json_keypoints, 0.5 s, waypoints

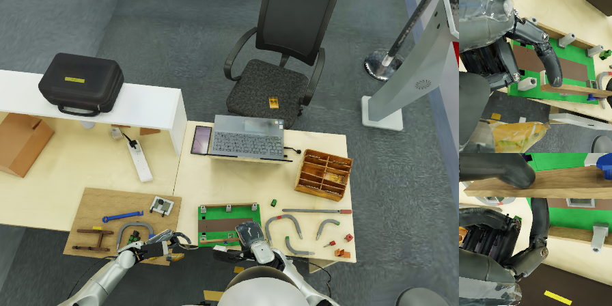R 326 3 115, 11 14 -98, 91 38 16, 8, tips 30 116 121, 18 131 130, 2 107 74, -19 110 78, -39 109 74. L 264 197 183, -38 -87 -32, -93 34 16, 38, tips 55 -108 117, 60 -153 130, 28 -105 68, 7 -114 72, -12 -119 68. Camera 74 43 1320, 46 1 -89, 5 -100 1
{"right": {"points": [312.7, -13.9, 232.6, 313.4, -2.0, 112.4, 338.5, 8.5, 116.7], "thumb": [29.6, 115.8, 121.3], "index": [18.0, 130.6, 130.2], "middle": [2.0, 107.1, 74.0], "ring": [-19.5, 110.0, 77.7], "little": [-39.5, 108.6, 74.2]}, "left": {"points": [309.5, 301.6, 221.7, 237.2, 207.3, 188.1, 291.2, 187.4, 178.5], "thumb": [55.2, -108.3, 117.3], "index": [59.9, -153.3, 129.5], "middle": [28.4, -105.2, 67.6], "ring": [7.3, -114.3, 72.0], "little": [-12.4, -119.5, 68.1]}}

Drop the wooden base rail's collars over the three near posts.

{"right": {"points": [308.4, -6.8, 214.6, 315.0, 2.4, 94.7, 333.4, 9.7, 98.0], "thumb": [29.6, 115.8, 121.4], "index": [18.0, 130.2, 130.0]}, "left": {"points": [309.6, 301.6, 221.7, 235.1, 208.2, 188.4, 293.3, 186.6, 178.1], "thumb": [55.2, -108.4, 117.2], "index": [59.8, -153.1, 129.5], "ring": [7.3, -114.3, 71.9]}}
